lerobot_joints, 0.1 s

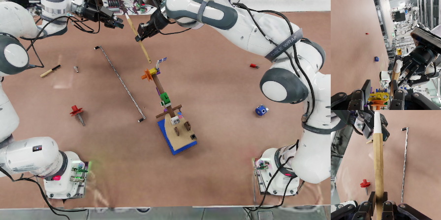R joints 35 41 9 -68 44 127 -13, 537 134 303, -16 72 -68, 48 -55 -69, 13. L joints 12 44 -22 -78 -60 90 41, 629 229 303, -31 -93 -19, -22 -12 97, 37. Camera -85 18 1042, 34 0 -94, -1 -100 -1
{"right_j1.pos": 35.2, "right_j2.pos": 40.8, "right_j3.pos": 9.3, "right_j4.pos": -68.4, "right_j5.pos": 44.1, "right_j6.pos": 127.2, "right_j7.pos": -13.4, "right_grip.pos": 16, "left_j1.pos": 12.1, "left_j2.pos": 44.3, "left_j3.pos": -22.0, "left_j4.pos": -78.1, "left_j5.pos": -60.0, "left_j6.pos": 89.7, "left_j7.pos": 41.2, "left_grip.pos": 43}

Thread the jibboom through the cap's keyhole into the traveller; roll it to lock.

{"right_j1.pos": 35.4, "right_j2.pos": 41.9, "right_j3.pos": 9.6, "right_j4.pos": -70.4, "right_j5.pos": 45.1, "right_j6.pos": 130.8, "right_j7.pos": -14.8, "right_grip.pos": 1, "left_j1.pos": 12.1, "left_j2.pos": 44.3, "left_j3.pos": -22.0, "left_j4.pos": -78.1, "left_j5.pos": -60.0, "left_j6.pos": 89.7, "left_j7.pos": 41.2, "left_grip.pos": 43}
